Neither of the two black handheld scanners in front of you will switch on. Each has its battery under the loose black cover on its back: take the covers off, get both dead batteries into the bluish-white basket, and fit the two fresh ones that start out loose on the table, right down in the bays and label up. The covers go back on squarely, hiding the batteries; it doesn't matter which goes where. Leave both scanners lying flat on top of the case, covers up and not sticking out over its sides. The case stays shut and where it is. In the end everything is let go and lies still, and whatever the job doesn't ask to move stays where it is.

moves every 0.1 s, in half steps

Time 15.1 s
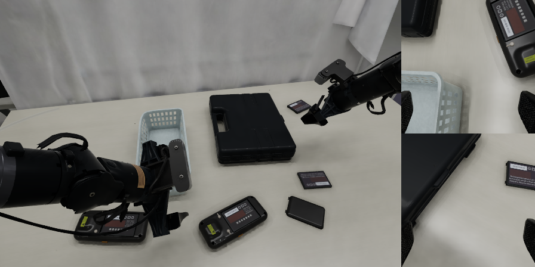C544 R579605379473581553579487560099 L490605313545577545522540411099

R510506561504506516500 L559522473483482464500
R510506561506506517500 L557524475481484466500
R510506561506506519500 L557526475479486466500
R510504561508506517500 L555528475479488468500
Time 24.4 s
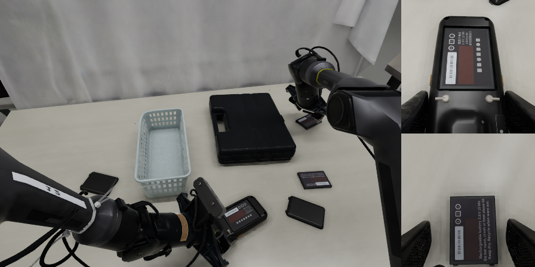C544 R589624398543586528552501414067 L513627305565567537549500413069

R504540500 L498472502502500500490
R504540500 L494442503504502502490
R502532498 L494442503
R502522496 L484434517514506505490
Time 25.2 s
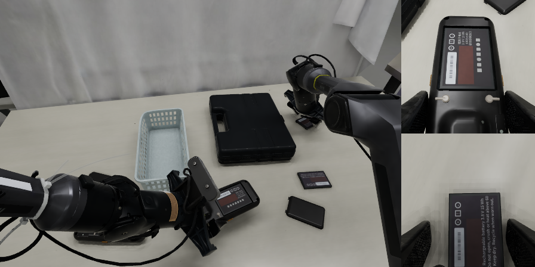C544 R589629399543586528552501415067 L506614309558570541543516411069

R502510496 L466442543527510517490
R502508496 L463440547526510519490
R500504498 L461436551526510519490
L463442547524510518490
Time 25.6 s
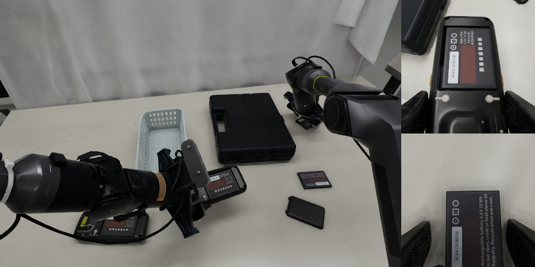C544 R589630398543586527552501414067 L499607316552571547535532412069

L459440550524510520490
L455438554524510522490
L457442550522508520490
L455442554520510522490
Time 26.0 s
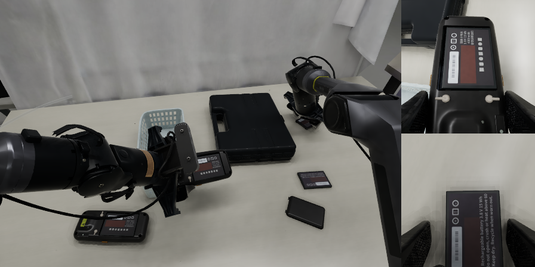C544 R589630398543586527552501414067 L492600323545572553524547415069

L453440556518510522490
L453442554518508522490
L451438554518508522490
L449438555518508524490
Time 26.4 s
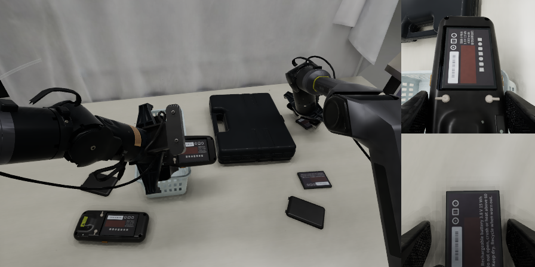C544 R589630398543586527552501414067 L484594330538574555512555417069

L446438557518510526490
L444438557516512526490
L442438557514512525490
L458448544510508517490
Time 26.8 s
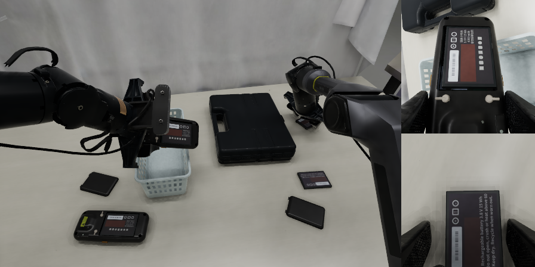C544 R589630398543586527552501414067 L476588338531576557498561421069

L462454541508508517490
L462460539508510519490
L458468544504516524490
L451478548501520528490
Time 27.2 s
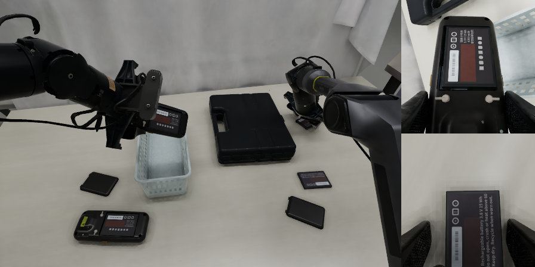C544 R589630398543586527552501414067 L469582344526577558485562423069

L454492544495524530490
L456504540493528531490
L469516533491526535490
L477526528490524537490
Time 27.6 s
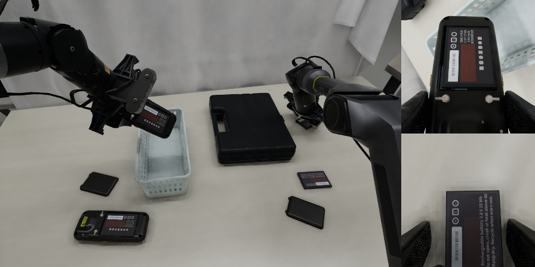C544 R589630398543586527552501414067 L462584351519585549460553425069

L494536518494516542490
L505540511500510546490
L518542502508504547490
L524542498512500545490
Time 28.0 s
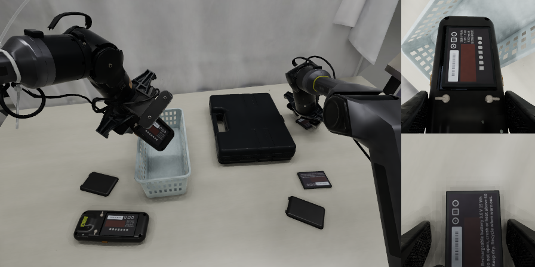C544 R589630398543586527552501414067 L464592352502588547443540428069

L524540498516500544490
L522542496518502544490
L521538494522504542490
L517534492526504543490
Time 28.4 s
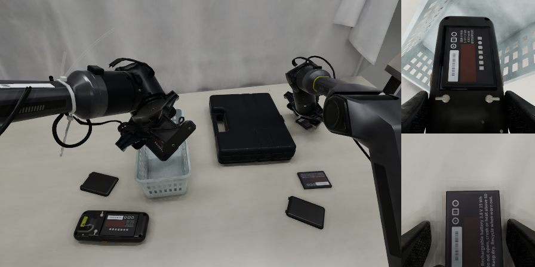C544 R589630398543586527552501414067 L469599351486583554433533433069

L515522487530508541490
L511510485534510539490
L507498485537514536490
L503492488535514529490
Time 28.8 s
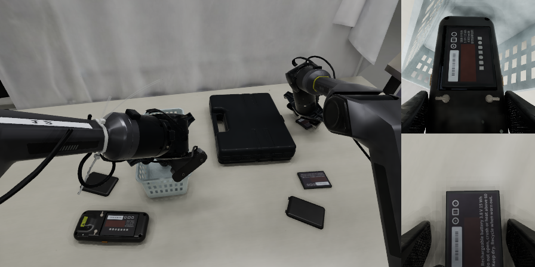C544 R589630398543586527552501414067 L474603347476568570421528446069

L499490494528510523490
L494492495524508518490
L495492493524510518490
L495494491526512521490
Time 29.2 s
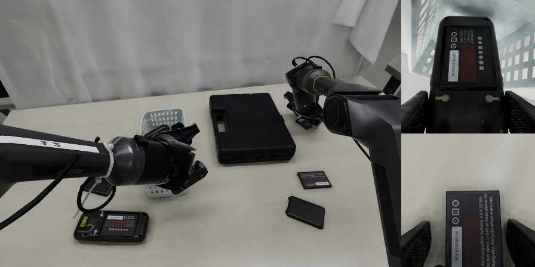C544 R589630398543586527552501414067 L475603345477557579415527456069

L492494495521508516490
L490492495523510514490
L491494493525514514490
L490492495521510512490
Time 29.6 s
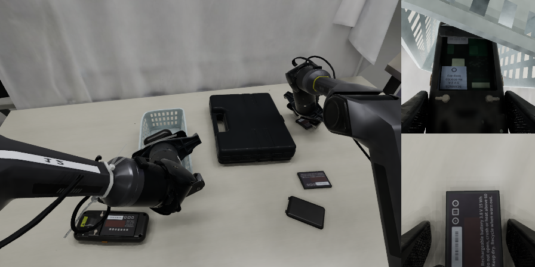C544 R589630398543586527552501414067 L476604343481548586410525466069

L490490499513504509490
L488490503510498505490
L488490503508498505490
L487490505508498505490
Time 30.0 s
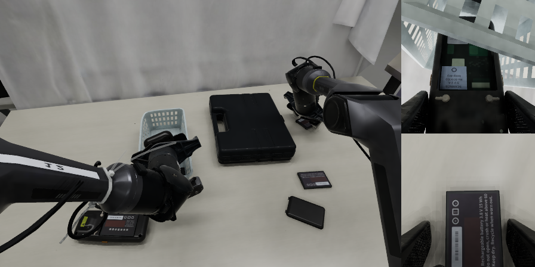C544 R589630398543586527552501414067 L476604343482546587409525468069

L487490505508498505490
L490490503506496505490
L492492503504496504490
L496494504
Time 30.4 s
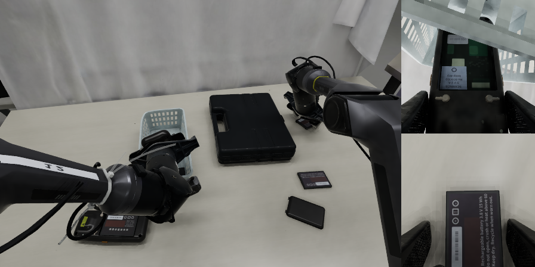C544 R589630398543586527552501414067 L474603343480544588409524467069

L500496502
hold
hold
hold
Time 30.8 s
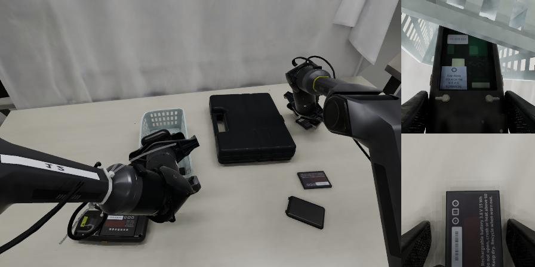C544 R589630398543586527552501414067 L474603343480543588408524468069

hold
hold
hold
R506502499 L494492503495492493490
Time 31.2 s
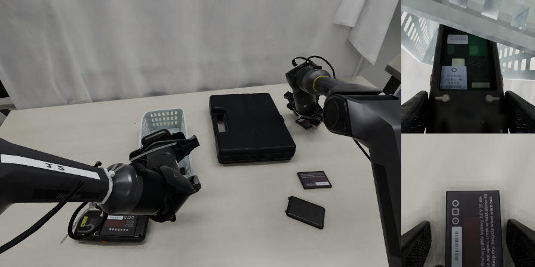C544 R589630398543586527552501414067 L474603343480544588409524467069

R510502497 L489480509487484487490
R508502497 L485466513480480480490
R508500497 L482454516475476471490
R510498499 L480448518473478465490
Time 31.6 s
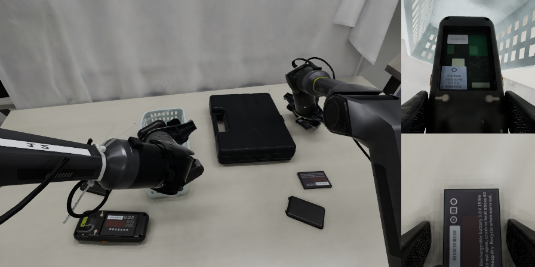C544 R589631398543586527552500415067 L472598345474555579417528453069

R508496499 L480446518474482461490
R508496499 L480446516474488459490
R508496499 L482446518476490458490
R508496499 L482446518476494454490
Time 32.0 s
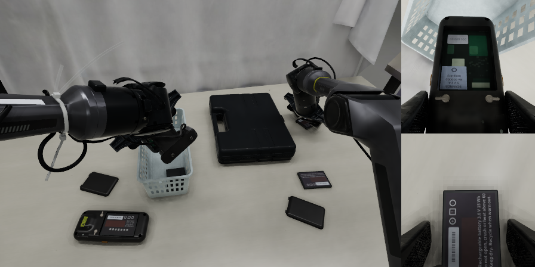C544 R589631398543586527552500415067 L468591347476569568428534440069

R506496501 L482444520478498452490
L482446520483500450490
L484446521487502449490
R498496502 L506440497501508452490
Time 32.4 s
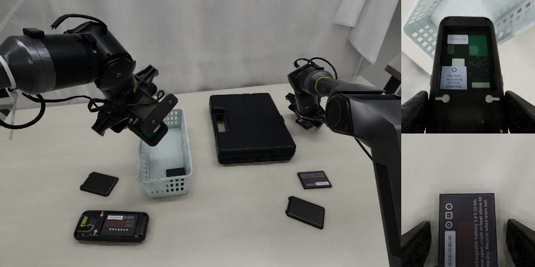C544 R590631398543586526552500414067 L462583349493583555441541430069

L531430475512510455490
L539434470520510464490
L545446466523508470490
L546456464523506474490
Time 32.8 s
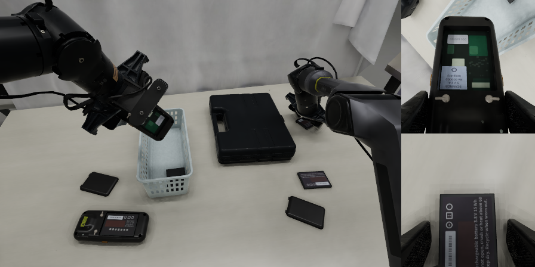C544 R590630398543586527552500414067 L465576343507580559447553434069

L550472461523504472490
L550480463525504470490
L547498466521504468490
L547510468517504467490
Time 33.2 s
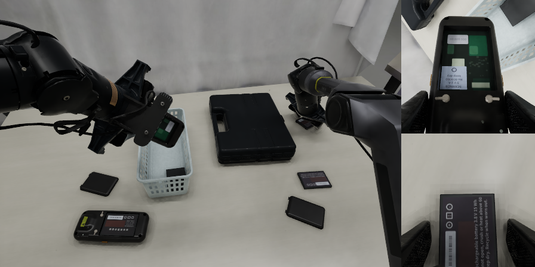C544 R590630398543586527552501414067 L470577335515575565453563439069

L547518468513504465490
L547522468509504465490
L547522466506506462490
L549520467504508460490
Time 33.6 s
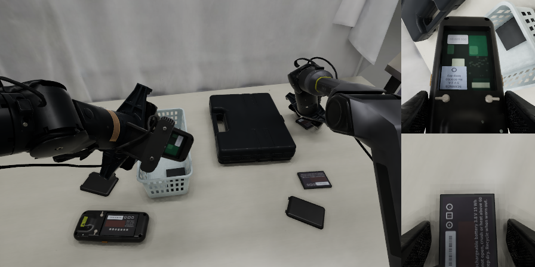C544 R590630398543586527552501414067 L474584329524571566462570439069

L550522463500508458490
L552522461496508457490
L550524461490508457490
L548524460486508458490
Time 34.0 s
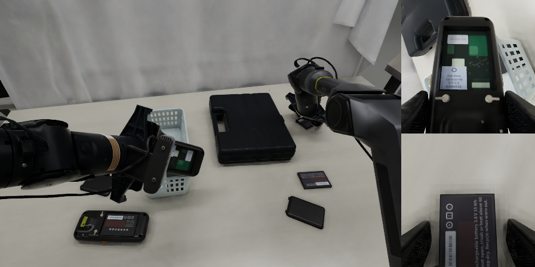C544 R590630398543586527552501414067 L478591323536569563472572437069

L548524458484508458490
L548526458480506456490
L548530458476504458490
L546530458472504457490
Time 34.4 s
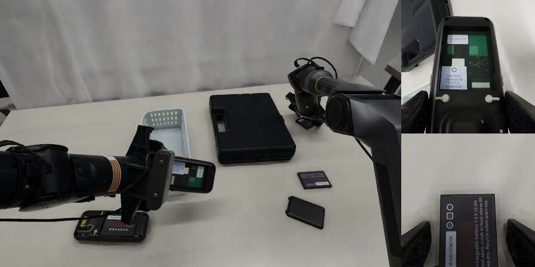C544 R590630398543586527552501414067 L483597316548568555485568429069

L546530456470506459490
L547532452466506459490
L545536450460504460490
L543536452455502462490
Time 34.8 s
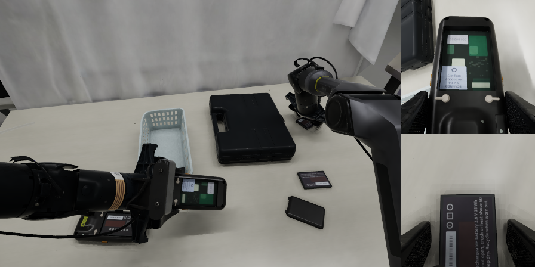C544 R590630398543586527552501414067 L488604310559568543495557418069

L539538453453500465490
L536540455453502467490
L532542459451500469490
L530542461449498471490
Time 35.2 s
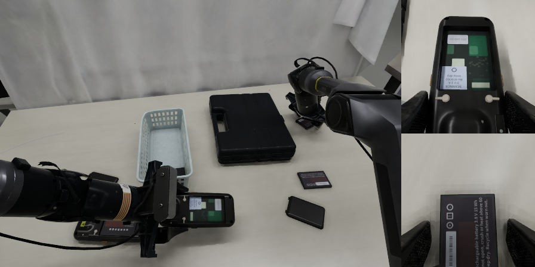C544 R590630398543586527552501414067 L492613305566569528502535407069

L528542462446498475490
L527536466448498475490
L526516476464498478490
L524510480472500481490
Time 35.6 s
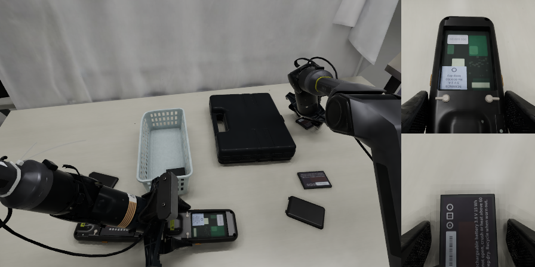C544 R590630398543586527552501414067 L493621301570570514507513401069

L522508484478500482490
L519510486480500482490
L519506486481500484490
L519502490485500485490
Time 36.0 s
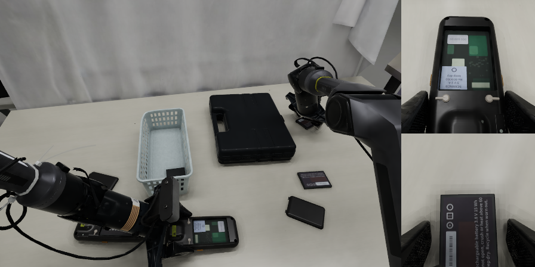C544 R590630398543586527552501414067 L494626300571570509508505400069

L519498494491500485490
L515500493493500485490
L513502493495500487490
L511504495495500489490
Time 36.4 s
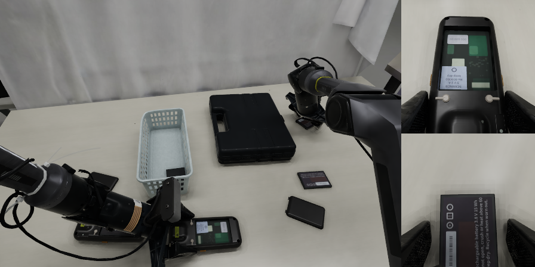C544 R590630398543586527552501414067 L496627300573568507508503400069

L507502495495500491490
L505500492495500491490
L505500492497498494490
L503500492497498494490
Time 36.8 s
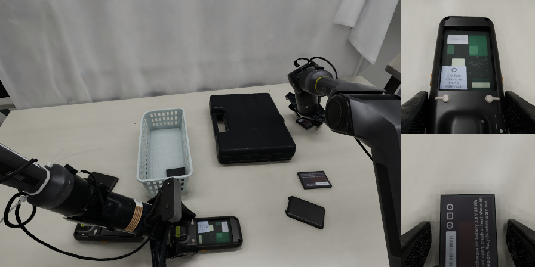C544 R590630398543586527552501414067 L496627300574567508508503400069

L503500492495498493490
L501500492494500495490
L503498488494500495490
L503500490494500495490
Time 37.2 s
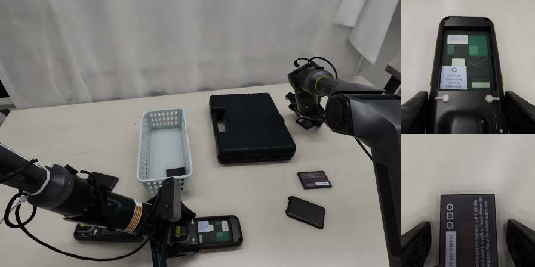C544 R590630398543586527552501414067 L496627300575566508508502400069

L503500492
L500500496
L500500498
hold
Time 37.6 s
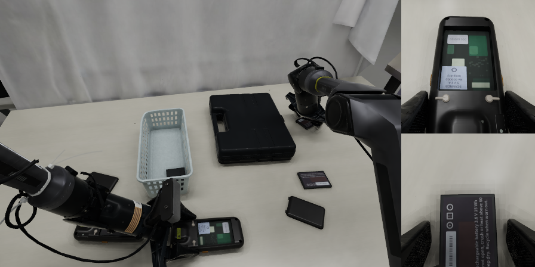C544 R590630398543586527552501414067 L497627299576565507508501400069

hold
R500500500502500500476 L500500500500500500522
R500500500502500500476 L500500500500500500522
R500502500500500500488 L500498500500500500514
